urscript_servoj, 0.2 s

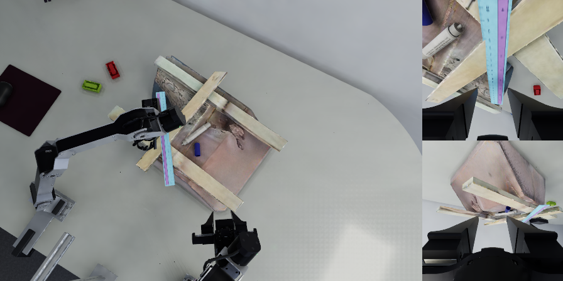R joints -11 48 53 -56 -32 -34, 229 -241 264, 62 42 -66, -56 83 -1, 47. L joints -39 118 116 -72 -27 -74, 397 66 224, 48 19 -86, -58 81 -14, 47. Camera 119 -276 1290, 26 16 -95, 50 -86 -1
servoj([-0.1879, 0.8299, 0.9220, -0.9834, -0.5606, -0.5960]) # right
rq_move(117) # right
servoj([-0.6848, 2.0607, 2.0241, -1.2607, -0.4680, -1.2877]) # left
rq_move(118) # left

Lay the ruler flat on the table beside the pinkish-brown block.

rq_move(115) # right
servoj([-0.6791, 2.0604, 2.0249, -1.2802, -0.4778, -1.3308]) # left
rq_move(115) # left
